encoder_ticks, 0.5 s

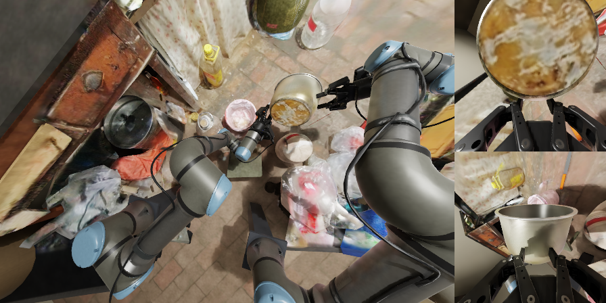R joints -103 -161 -38 -120 139 -22, 706 -398 497, -30 84 -45, -41 -54 -74, 56. L joints -122 -176 -72 53 103 46, 680 -215 378, 91 -34 -24, -40 -55 -74, 56. Camera 390 -126 1097, 2 13 -99, 22 -97 -12
878,215,1621,679,3631,1798,56,655,47,1234,2646,3223,2572,56

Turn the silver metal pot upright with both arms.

900,256,1646,509,3578,1535,56,652,53,1231,2836,3254,2724,56
